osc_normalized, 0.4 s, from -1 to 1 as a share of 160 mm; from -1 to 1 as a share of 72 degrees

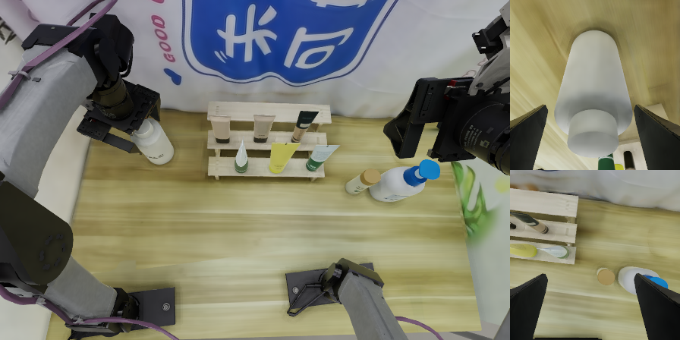R 244 -306 325, 77 0 -63, 1 -100 1, 87. L 367 163 121, 7 15 -99, 90 -44 0, 86. Camera 85 -20 663, 31 -9 -95, -11 -99 6

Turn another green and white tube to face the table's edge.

[0.000, 0.000, 0.000, 0.000, 0.000, 0.000, -1.00, -0.096, -0.091, 0.390, 0.008, -0.024, -0.130, -0.99]
